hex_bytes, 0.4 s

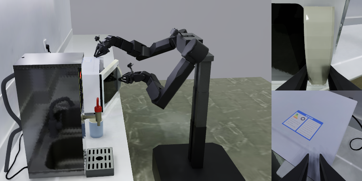R -289 518 2156, -64 62 -46, -59 -1 81, 20. L -108 665 2069, -96 19 21, 21 0 98, 34. Base. Camera 808, 0 34 94, 100 0 0

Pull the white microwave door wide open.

8027FC802800800800CD97286F038E4318178AFFFF800800800
